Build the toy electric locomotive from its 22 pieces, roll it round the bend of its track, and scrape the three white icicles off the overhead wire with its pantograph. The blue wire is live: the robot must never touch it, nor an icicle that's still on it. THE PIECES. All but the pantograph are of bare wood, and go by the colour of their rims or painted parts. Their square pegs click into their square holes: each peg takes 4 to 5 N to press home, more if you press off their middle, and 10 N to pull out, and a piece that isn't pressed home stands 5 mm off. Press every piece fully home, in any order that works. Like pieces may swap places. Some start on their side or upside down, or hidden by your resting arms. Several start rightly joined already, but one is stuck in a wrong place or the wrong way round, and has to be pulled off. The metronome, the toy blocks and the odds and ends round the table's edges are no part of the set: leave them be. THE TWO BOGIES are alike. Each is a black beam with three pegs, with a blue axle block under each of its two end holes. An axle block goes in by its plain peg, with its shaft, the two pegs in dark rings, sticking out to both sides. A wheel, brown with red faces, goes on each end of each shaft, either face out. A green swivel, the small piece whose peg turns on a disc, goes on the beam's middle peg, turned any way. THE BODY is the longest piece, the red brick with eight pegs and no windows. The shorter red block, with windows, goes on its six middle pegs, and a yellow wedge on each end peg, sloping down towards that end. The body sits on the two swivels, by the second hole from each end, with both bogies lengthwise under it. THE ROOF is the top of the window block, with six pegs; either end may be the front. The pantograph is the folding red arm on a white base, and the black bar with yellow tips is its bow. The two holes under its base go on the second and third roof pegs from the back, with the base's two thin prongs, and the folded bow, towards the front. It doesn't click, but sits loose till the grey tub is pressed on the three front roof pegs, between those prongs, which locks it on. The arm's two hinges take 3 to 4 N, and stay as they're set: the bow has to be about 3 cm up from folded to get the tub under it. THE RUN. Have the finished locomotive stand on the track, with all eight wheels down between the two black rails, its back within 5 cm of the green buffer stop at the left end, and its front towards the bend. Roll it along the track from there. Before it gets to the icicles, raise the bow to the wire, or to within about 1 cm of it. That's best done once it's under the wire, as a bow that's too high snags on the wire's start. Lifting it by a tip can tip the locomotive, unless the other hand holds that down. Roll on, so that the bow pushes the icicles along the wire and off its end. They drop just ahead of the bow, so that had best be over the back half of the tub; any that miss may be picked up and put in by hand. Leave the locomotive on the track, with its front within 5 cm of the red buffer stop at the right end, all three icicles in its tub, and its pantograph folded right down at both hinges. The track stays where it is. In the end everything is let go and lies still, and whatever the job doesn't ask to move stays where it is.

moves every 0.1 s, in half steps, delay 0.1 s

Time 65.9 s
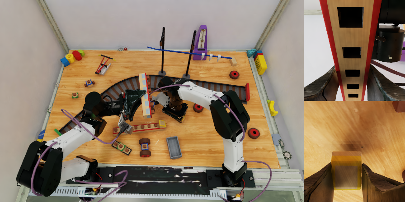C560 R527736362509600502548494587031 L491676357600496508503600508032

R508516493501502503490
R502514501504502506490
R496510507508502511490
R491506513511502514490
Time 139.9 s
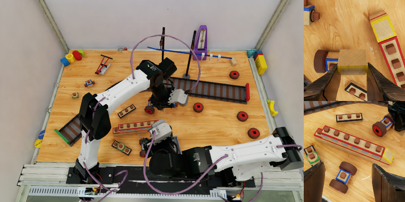C560 R493677321459534585589496545055 L505706360538592488466502406031

L419472493503488495490
L421476492505490494490
L421482488504490495490
L421490484504490495490
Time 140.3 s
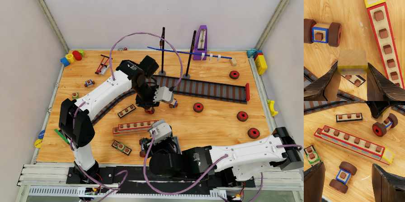C560 R493677321459534585589496545055 L490701358542591493475504403031

L423494480504490495490
L422498477504490495490
L424502474504488497490
L425506472504488497490
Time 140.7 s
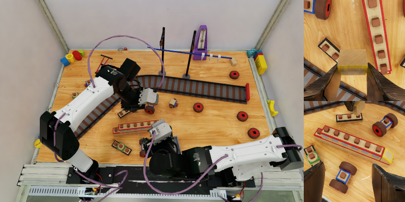C560 R493677321459534585589496545055 L477699353544590499484507402031

L426510468502488496490
L452510481501494498490
L455516478502494496490
L454524471501494498490
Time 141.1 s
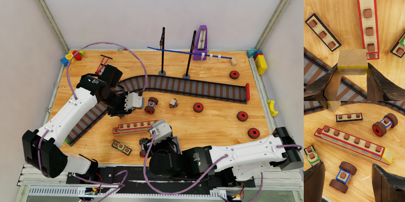C560 R493677321459534585589496545055 L465698348546588506493510401031

L439536457501490498490
L435536455504486497490
L442542458504488497490
L450548462504488497490
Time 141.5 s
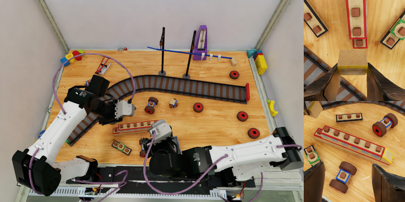C560 R493677321459534585589496545055 L455702341547587512502512401031

L469538478
L483542489
L494542499500500500490
L494552499
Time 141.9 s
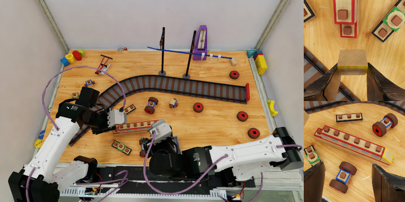C560 R493677321459534585589496545055 L449708335547586516508514401031

L493546501500500500490
L496528507
L504522515
L509518518
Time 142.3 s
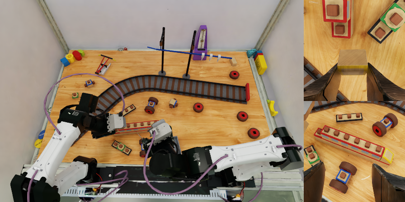C560 R493677321459534585589496545055 L448714334547586517510514402031

L511522519
L512524517
L513526515495504502490
L513526515495502502490
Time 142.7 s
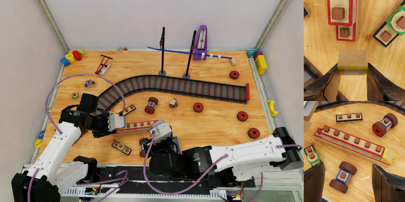C560 R493677321459534585589496545055 L448716336548586519510516402031

L513522511495502502490
L510518507495502502490
L506514505495502502490
L505512504492502503490
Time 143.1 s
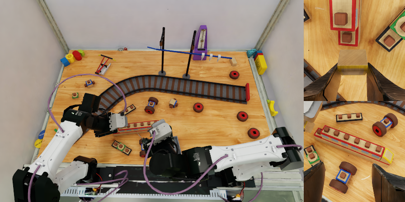C560 R493677321459534585589496545055 L449717337548585519510517402031

L504512502492502503490
L504512502492502503490
L504510502495502502490
L504510502495502502490
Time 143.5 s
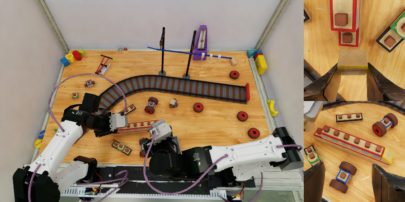C560 R493677321459534585589496545055 L449718337548586519510517402031

L504510502495502502490
L504510502495502502490
L504510502494502504490
L504510500495502502490
L504506500
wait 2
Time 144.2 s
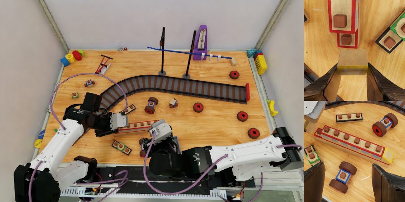C560 R493677321459534585589496545055 L449719337548586517509515402031

hold
L505508503
L508512506
L509518509
L508522511496500503490
L507520512
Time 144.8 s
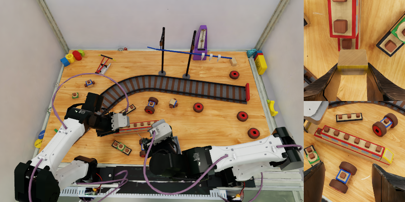C560 R493677321459534585589496545055 L451720338548586517508515401031

L507518512
L504516511
L504516511
L504518511
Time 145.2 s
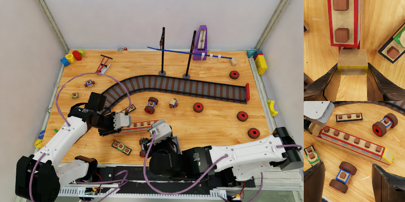C560 R493677321459534585589496545055 L452722339549586515507514401031

L502516510
L498512508
L495506506
L494506504
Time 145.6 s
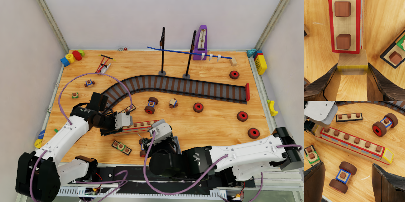C560 R493677321459534585589496545056 L453724340549586515507513401031

L494506504
L494506504
L494506504
L494506504
L494506504
L495506502
L496504500
L496502498
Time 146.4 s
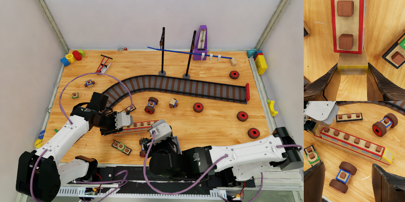C560 R493677321459534585589496545056 L453724341548586516508514401031

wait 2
L499500502501500503490
L500502504505500504490
L504502506
L505500509
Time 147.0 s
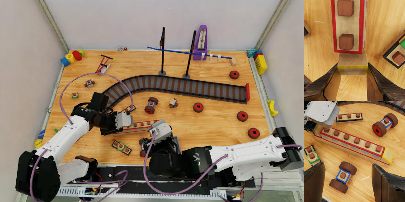C560 R493677321459534585589496545056 L453724341547587516508515401031

L505500509
L507500512
L505500512
L505500512
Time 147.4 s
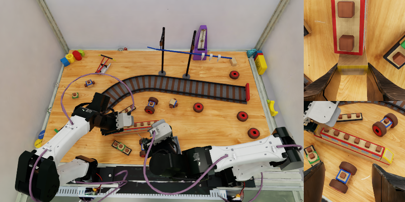C560 R493677321459534585589496545056 L453724341546587517508515401031

L505500512
L505502512
L507504512496502503490
L507504512491502509490
L506502514492502507490
L506498510496500505490
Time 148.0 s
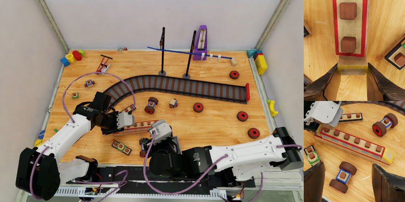C560 R493677321459534585589496545056 L454725342543589515508513401031

L504500506
L504498506
L504498506
L504498506
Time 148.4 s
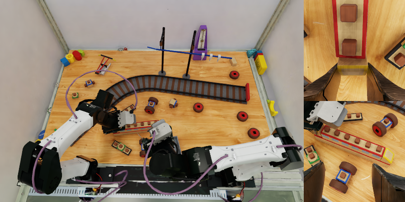C560 R493677321459534585589496545056 L454725342542590513507510401031

L504498506
L504500506
L504500506496500503490
L505500504491500505490
L505500504488500507490
L505500504485500508490
L504500502484500510490
L504498502482500509490
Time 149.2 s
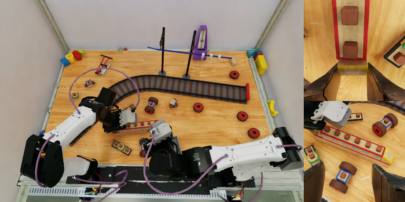C560 R493677321459534585589496545056 L454726342538592507507504400031

L504496502488500507490
L504494500492502503490
L497502492494502504490
L493510483491502505490
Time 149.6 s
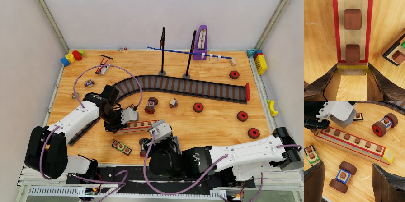C560 R493677321459534585589496545056 L454726342535594502508499400031

L490518475488502507490
L485524468484502510490
L481530462481502511490
L477532455479500512490
L475536452476500513490
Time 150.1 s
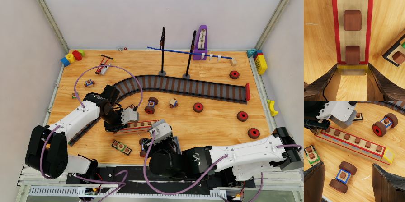C560 R493677321459534585589496545056 L454727342535594501507498400031

L476534455478500514490
L475536452476500513490
L472540448475500514490
L469544445472500515490
L467548441471500517490
L468544442472500515490
L469540445474500516490
L469540445474500516490
L469540445474500516490
L469540445474500516490
L469540445474500516490
L469540445474500516490
L469540445474500516490
L469540445474500516490
L477528460481500511490
L485518472488500507490
L492508485494500504490
L496504494496500503490
L495506491495500502525
L495506491494500504525
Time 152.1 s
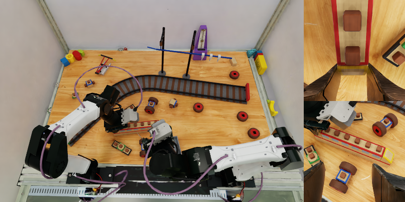C560 R493677321459534585589496545056 L454727342534594501507498400032

L495506491494500504522
L495504491
L497500492
L496500494
